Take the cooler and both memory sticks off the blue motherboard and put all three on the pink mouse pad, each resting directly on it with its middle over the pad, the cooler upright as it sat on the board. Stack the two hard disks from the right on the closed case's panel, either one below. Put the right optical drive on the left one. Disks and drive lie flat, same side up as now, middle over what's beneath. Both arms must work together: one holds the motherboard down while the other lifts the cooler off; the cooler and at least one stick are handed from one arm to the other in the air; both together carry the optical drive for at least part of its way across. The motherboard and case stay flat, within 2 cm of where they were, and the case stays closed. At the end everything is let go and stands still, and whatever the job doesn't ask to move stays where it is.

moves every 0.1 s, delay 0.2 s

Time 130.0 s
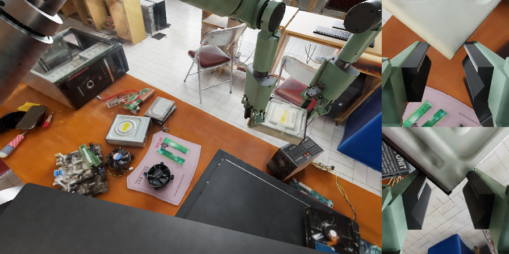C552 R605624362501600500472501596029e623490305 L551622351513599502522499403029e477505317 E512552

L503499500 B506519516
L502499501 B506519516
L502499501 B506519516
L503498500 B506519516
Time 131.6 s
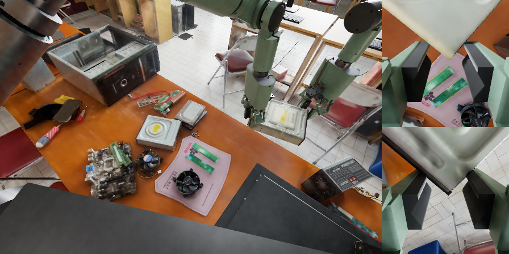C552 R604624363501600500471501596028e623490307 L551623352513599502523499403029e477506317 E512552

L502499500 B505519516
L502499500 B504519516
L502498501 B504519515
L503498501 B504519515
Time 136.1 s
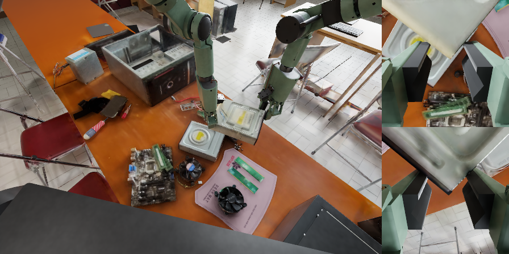C553 R568635368501600499471501596028e596502315 L515634356514599502523499403028e459491328 E512552

R463525504 L467523506
R463526503 L467524506
R467526502 L472523505
R472525502 L476523504
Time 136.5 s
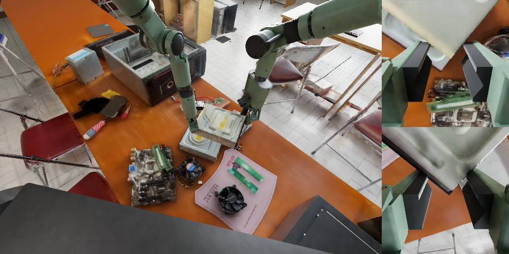C553 R553646370501600500471501596028e585513318 L500644358514599502523499403028e452494337 E512552

R477523502 L481522504
R480523500 L484522504
R485521500 L487519503
R487518500 L491516502
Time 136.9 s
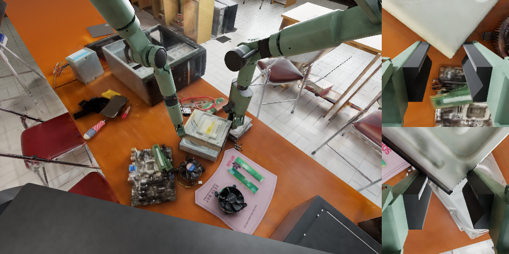C553 R544656372501600500471501596028e577524320 L490654360514599502523499403028e447500345 E512552

R492514500 L496513502
R497511499e505512504 L500510501
R498509499e508510504 L502508501
R499509499 L502508501
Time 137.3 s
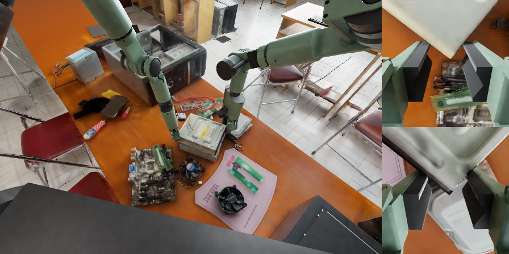C553 R541662372501600500471501596028e575531321 L487660360514599502524499403028e446504348 E512552

R499505499 L502504501
R498501499
R498500500 L501500502
L501500502
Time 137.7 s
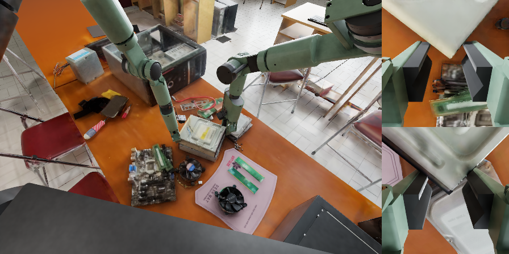C553 R541664372501600499471501596028e576533321 L487662360514599502524499403027e446506349 E512552

R498500499 L502499502
R498500499 L502499502
R498500500 L502500501
R498500500 L502500501
R498500499 L502499502
R498500499 L502499502
L502499501
R498500500 L502499501
R498500500 L501500502
R499500500500499500525 L500500501501500499525
R501500500500499500525 L499499501501500499525
R502500500500500501519 L498499500500500500519
R505500502500500500505 L497500499500500500505
R506494501 L495495499
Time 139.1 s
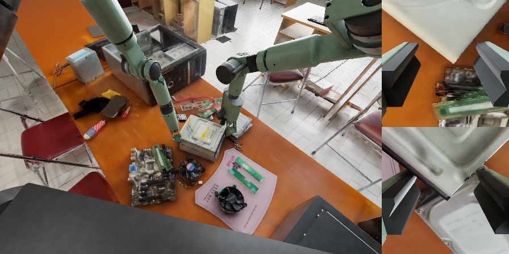C553 R540664372499600500471500596051e577533321 L488662361516599504524500403051e445506349 E512552

R507489501e513494503 L494489499
R509476503e517484501 L493475499
R512464504 L490464498
R512459504 L490460499
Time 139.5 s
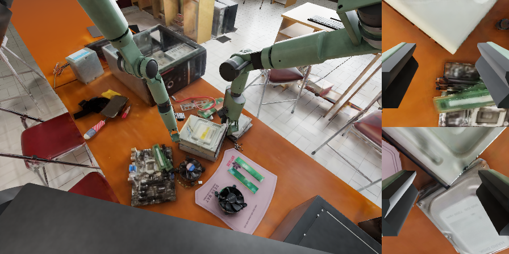C553 R541661372499600499471500596051e580530322 L486658360516599504524500403051e443502348 E512552

R513458504 L490459499
R508476502 L495476500
R503493502 L500493501
hold
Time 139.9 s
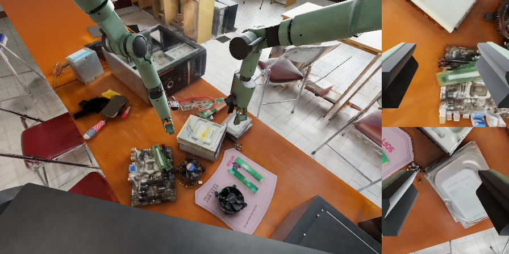C553 R546644374499600500471500596051e585520320 L482641360516599504524500403051e436489343 E512552

hold
hold
hold
hold
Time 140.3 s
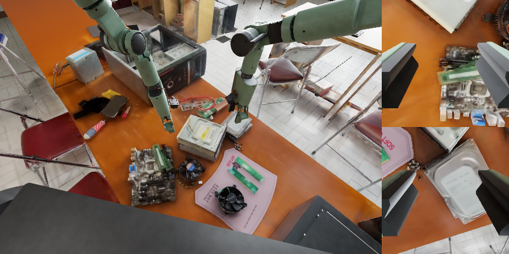C553 R546644374499600500471500596051e586519320 L482642360516599504524500403051e436488342 E512552

hold
hold
hold
hold
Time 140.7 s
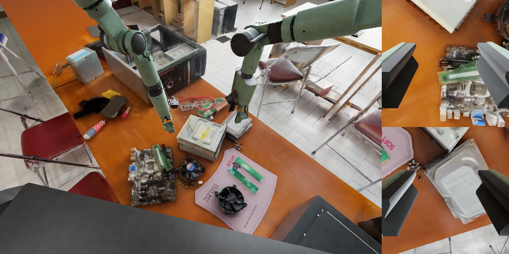C553 R546644374499600500471500596051e586519320 L482642360516599504524500403051e436488342 E512552

hold
hold
hold
hold
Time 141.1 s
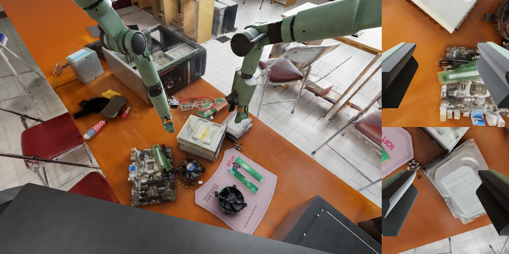C553 R546644374499600500471500596051e586519320 L482642360516599504524500403051e436488342 E512552

done
